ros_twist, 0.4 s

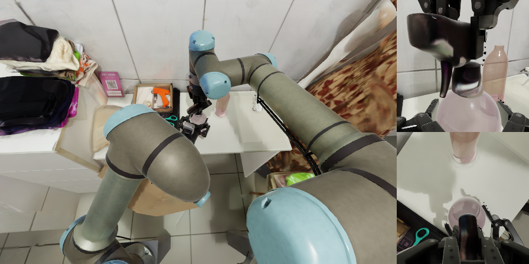R 587 4 198, -1 0 -100, -82 -58 1, 25. L 591 -4 113, 88 -41 -23, -42 -91 0, 79. Camera 145 51 806, 46 -6 -89, -6 -100 3

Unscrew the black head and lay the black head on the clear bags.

right_twist: {linear: {x: -0.010, y: 0.003, z: 0.002}, angular: {x: 0.00, y: 0.01, z: 1.98}}
right_gripper: {position: 0.000}
left_twist: {linear: {x: 0.001, y: 0.001, z: 0.002}, angular: {x: 0.00, y: 0.00, z: 0.00}}
left_gripper: {position: 0.040}
